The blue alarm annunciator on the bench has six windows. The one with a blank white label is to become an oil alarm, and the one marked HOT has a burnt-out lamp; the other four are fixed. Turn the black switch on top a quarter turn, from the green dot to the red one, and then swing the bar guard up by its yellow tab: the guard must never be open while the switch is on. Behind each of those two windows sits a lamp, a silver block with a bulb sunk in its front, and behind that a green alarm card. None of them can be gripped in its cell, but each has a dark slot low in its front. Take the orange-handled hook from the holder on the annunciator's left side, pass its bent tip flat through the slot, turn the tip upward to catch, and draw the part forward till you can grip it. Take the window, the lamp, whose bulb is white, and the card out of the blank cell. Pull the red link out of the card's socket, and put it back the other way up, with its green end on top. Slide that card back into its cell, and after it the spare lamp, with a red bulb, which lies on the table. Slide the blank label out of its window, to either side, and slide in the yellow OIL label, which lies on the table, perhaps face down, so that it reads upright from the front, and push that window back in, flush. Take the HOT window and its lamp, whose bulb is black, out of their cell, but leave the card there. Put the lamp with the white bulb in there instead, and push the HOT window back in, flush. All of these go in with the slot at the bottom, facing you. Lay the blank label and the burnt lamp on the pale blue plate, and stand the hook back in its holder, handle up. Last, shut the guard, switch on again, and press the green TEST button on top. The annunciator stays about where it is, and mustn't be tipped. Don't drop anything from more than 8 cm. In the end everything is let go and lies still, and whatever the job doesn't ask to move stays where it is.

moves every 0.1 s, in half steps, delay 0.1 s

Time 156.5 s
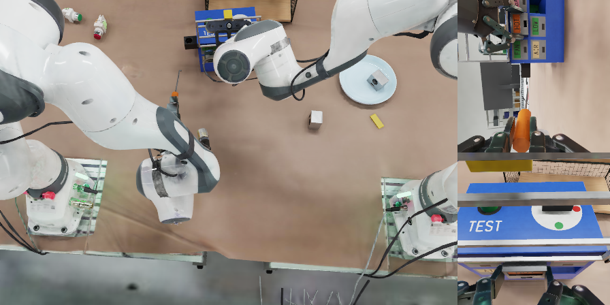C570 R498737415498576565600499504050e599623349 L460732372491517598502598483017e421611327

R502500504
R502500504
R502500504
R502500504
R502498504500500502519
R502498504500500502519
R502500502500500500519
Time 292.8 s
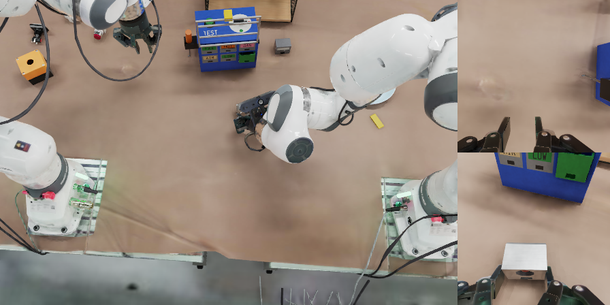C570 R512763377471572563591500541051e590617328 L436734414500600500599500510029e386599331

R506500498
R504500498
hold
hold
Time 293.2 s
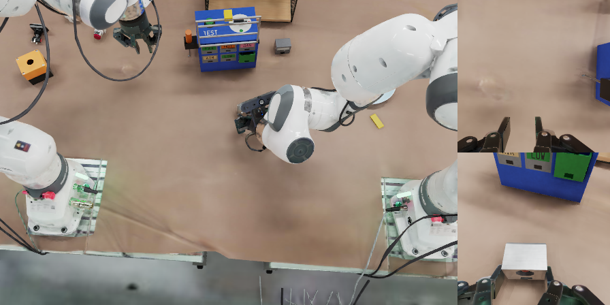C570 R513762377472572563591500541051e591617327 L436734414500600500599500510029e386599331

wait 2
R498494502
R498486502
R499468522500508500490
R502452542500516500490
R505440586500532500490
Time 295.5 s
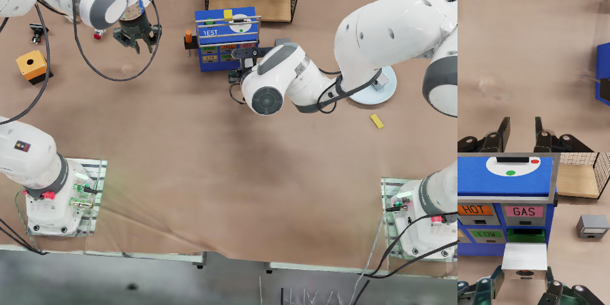C570 R514749407495572569600499508051e593617333 L436734414500600500599500510029e386599331

R502492496
R504492496
R506494498
R506494498
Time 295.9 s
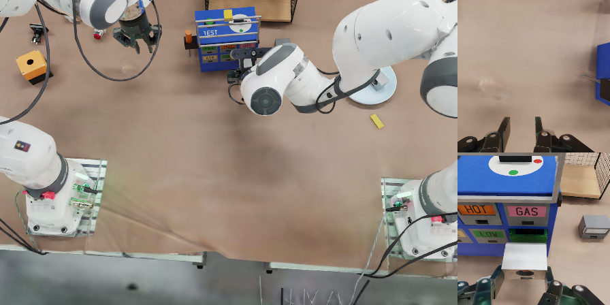C570 R513749407495572570600499508051e592618333 L436734414500600500599500510029e386599331

R504494500
R504494500
R502496508
R501498514
R499498522
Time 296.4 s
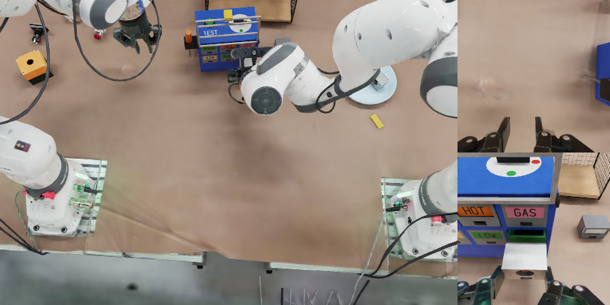C570 R514749408495572570600500508051e592618333 L436734414500600500599500510029e386599331

R498500526
R496502526
R493506524
R493508518
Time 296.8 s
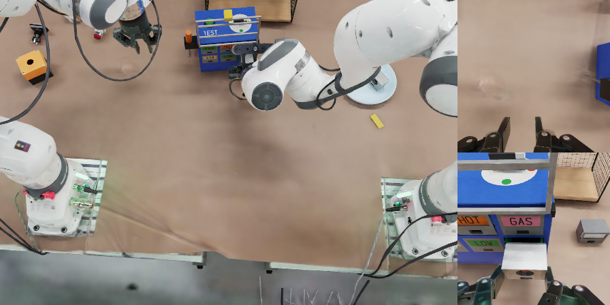C570 R514748410495571570600501507051e593618333 L436734414500600500599500510029e386599331

R493510516
R493512512
R493512510
R493514510
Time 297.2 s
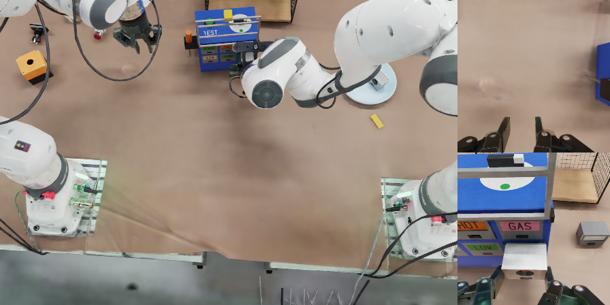C570 R514748411495571570600501506051e593618333 L436734414500600500599500510029e386599331

R493514510
R495512510
R494510508
R496506502
hold
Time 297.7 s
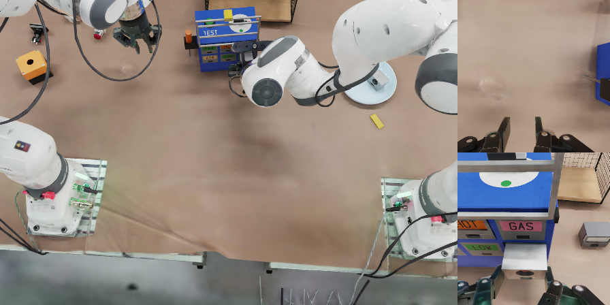C570 R513749413494572569600500508051e592619335 L436734414500600500599500510029e386599331

hold
R500496498
R502496498
R502496498
R502496498
R502496498
R504496500
R504496502
R504496502
R502496506
R502496508
R501496514
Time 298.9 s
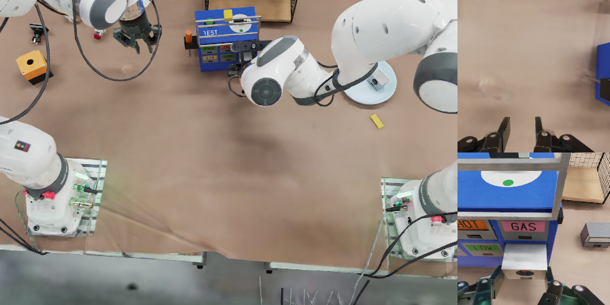C570 R513750413494572569600500509051e592619335 L436734414500600500599500510029e386599331

R499498518
R499498518
R499498522
R498498528
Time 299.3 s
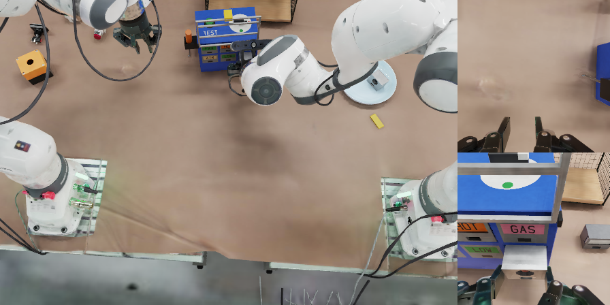C570 R513749414494572569600500509051e592619335 L436734414500600500599500510029e386599331

R498498528
R498500526
R499500522
R499500518
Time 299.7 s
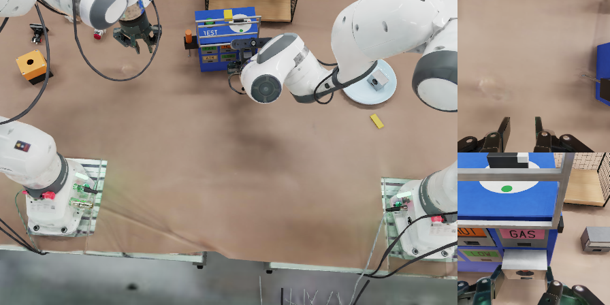C570 R513749415494572569600500509051e592620336 L436734414500600500599500510029e386599331

R499500516
R499500514
R499500514
R501500510
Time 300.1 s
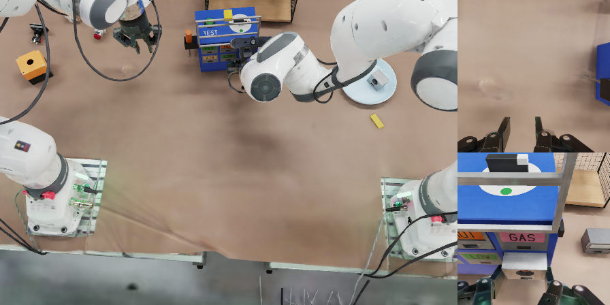C570 R513749416494572569600500509051e592620336 L436734414500600500599500510029e386599331

R500500506
hold
hold
hold
